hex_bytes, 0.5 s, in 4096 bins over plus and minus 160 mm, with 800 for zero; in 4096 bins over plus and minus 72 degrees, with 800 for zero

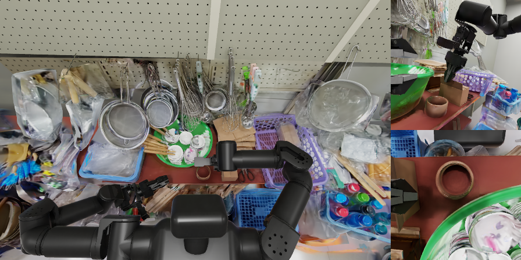R 128 1051 373, -1 97 25, -2 -25 97, 0. L -139 984 266, 89 3 46, 5 99 -16, 26. Camera 1172, 1 87 49, 100 -1 0

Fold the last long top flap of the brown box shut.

5A77CB8598017FC7FEFFF800800800800800800C25
